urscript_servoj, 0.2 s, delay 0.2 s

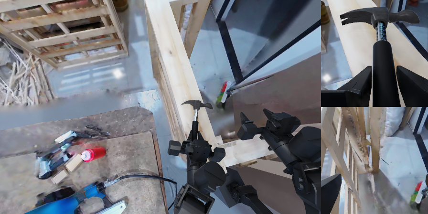R joints -16 71 83 -45 0 1, 346 -379 348, 81 -23 -54, -28 -96 -1, 86. L joints -55 114 118 -35 -19 -11, 373 -150 317, 73 -48 -49, -55 -84 0, 20. Camera 400 -22 856, 22 -10 -97, -42 -91 0
servoj([-0.2799, 1.2321, 1.4537, -0.7923, -0.0025, 0.0150]) # right
rq_move(0) # right
servoj([-0.9525, 1.9950, 2.0578, -0.6064, -0.3249, -0.1903]) # left
rq_move(195) # left

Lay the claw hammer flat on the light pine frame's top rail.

servoj([-0.9525, 1.9914, 2.0125, -0.5813, -0.3320, -0.2013]) # left
rq_move(255) # left
